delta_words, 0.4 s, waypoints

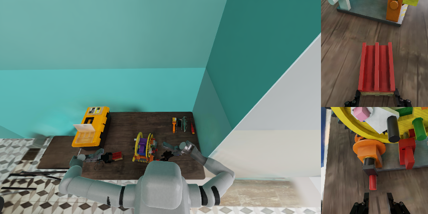R 1 1128 344, -73 68 -9, 13 27 95, 30. L -459 1166 357, 77 60 20, 26 -1 -97, 54. Camera 1192, -1 77 64, 100 1 0

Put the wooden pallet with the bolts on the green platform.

R right 0 tipaway 0 L right 108 up 89 away 68 cw 5 tipleft 6 close 41
